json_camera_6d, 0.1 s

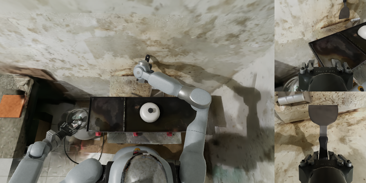R 70 -212 1200, 14 -33 94, -98 -20 7, 31. L -411 211 1093, 37 -37 85, 87 46 -18, 58. Camera 1326, 2 -38 -93
{"right": {"position": [0.070, -0.212, 1.200], "rotation": [-0.169, 0.922, 0.347, -0.976, -0.205, 0.070], "gripper": 0.031}, "left": {"position": [-0.411, 0.211, 1.093], "rotation": [0.329, -0.807, -0.490, 0.868, 0.463, -0.178], "gripper": 0.058}}

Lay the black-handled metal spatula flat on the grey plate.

{"right": {"position": [0.070, -0.212, 1.200], "rotation": [-0.169, 0.922, 0.348, -0.976, -0.205, 0.070], "gripper": 0.000}, "left": {"position": [-0.418, 0.211, 1.092], "rotation": [0.339, -0.800, -0.495, 0.863, 0.473, -0.174], "gripper": 0.058}}
